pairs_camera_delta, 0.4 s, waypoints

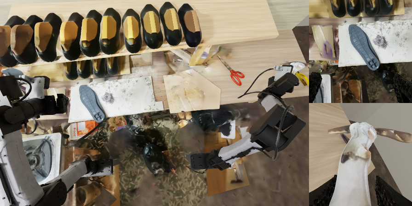R 689 -122 803, 79 -40 47, 58 23 -78, 47. L -384 -8 592, -3 -21 98, 100 -5 2, 94. Camera 878, 0 -30 -96

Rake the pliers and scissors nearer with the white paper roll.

R: position x=+60 y=-12 z=+14 rotation rx=+0.2 ry=+0.8 rz=+2.4 grip=-42 | L: position x=+0 y=+0 z=+0
